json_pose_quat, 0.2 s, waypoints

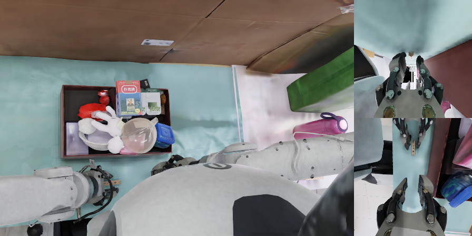R 119 -90 107, -3 50 -86, 100 6 0, 28. L 111 24 22, 3 -59 -80, 100 6 0, 23. Camera 127 209 972, 15 -38 -91, -7 -92 37
{"right": {"position": [0.119, -0.090, 0.107], "rotation": [0.191, -0.660, -0.704, -0.178], "gripper": 0.028}, "left": {"position": [0.111, 0.024, 0.022], "rotation": [0.227, 0.649, 0.693, -0.216], "gripper": 0.023}}

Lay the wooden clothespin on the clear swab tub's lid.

{"right": {"position": [0.111, -0.059, 0.087], "rotation": [0.190, -0.660, -0.705, -0.177]}, "left": {"position": [0.113, 0.054, 0.042], "rotation": [0.227, 0.653, 0.689, -0.217], "gripper": 0.024}}
